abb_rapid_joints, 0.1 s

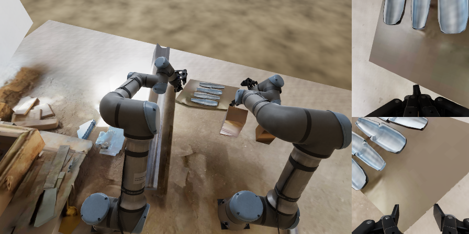R joints -99 -116 -101 -46 119 -31, 620 -405 86, 18 46 -87, 43 -83 -36, 60. L joints -100 -135 -72 -45 69 84, 764 -71 81, 21 -40 -89, -96 8 -27, 0. Camera -151 9 1063, 57 -3 -82, -2 -100 3
T_ROB_R: MoveAbsJ [-98.7,-116.2,-101.0,-46.1,118.9,-30.7], vmax, fine, tool0;
T_ROB_R: g_MoveTo 59.8;
T_ROB_L: MoveAbsJ [-100.5,-134.7,-72.2,-45.4,69.3,83.6], vmax, fine, tool0;
T_ROB_L: g_MoveTo 0.5;

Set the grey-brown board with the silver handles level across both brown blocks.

T_ROB_R: MoveAbsJ [-99.3,-111.0,-98.3,-53.8,119.5,-31.8], vmax, fine, tool0;
T_ROB_R: g_MoveTo 59.6;
T_ROB_L: MoveAbsJ [-101.6,-130.4,-70.3,-50.9,69.0,82.9], vmax, fine, tool0;
T_ROB_L: g_MoveTo 0.3;
